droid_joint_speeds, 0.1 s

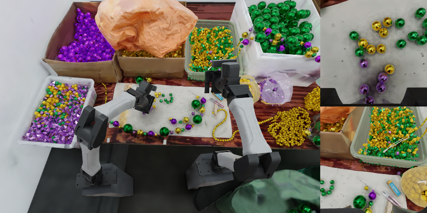R joints -1 71 71 -42 1 0, 331 -310 233, 75 -2 -66, -3 -100 1, 73. L joints -39 116 84 -36 -4 -10, 336 43 31, 33 -18 -93, -46 -89 1, 36. Camera -124 -19 958, 46 -3 -89, -10 -100 -2

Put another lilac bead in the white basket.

[0.00, 0.00, 0.00, 0.00, 0.00, 0.00, 0.02, -0.01, 0.00, 0.01, 0.00, 0.00, -0.01, 0.50]
